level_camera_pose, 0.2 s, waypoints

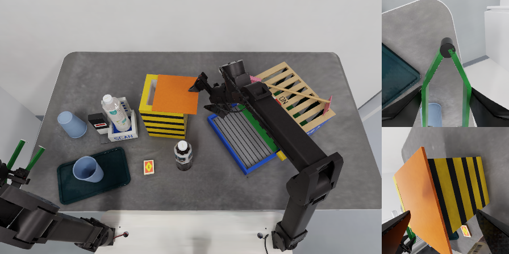R 25 668 426, -67 67 32, 60 74 -30, 89. L -583 752 194, -14 96 25, -94 -21 28, 61. Camera 893, 0 90 43, 100 0 0
R506667357433567532560574470089 L354688299486596525406479528061

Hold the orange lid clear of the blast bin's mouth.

R506667357427559535553580473088 L354682299481594529415469543058
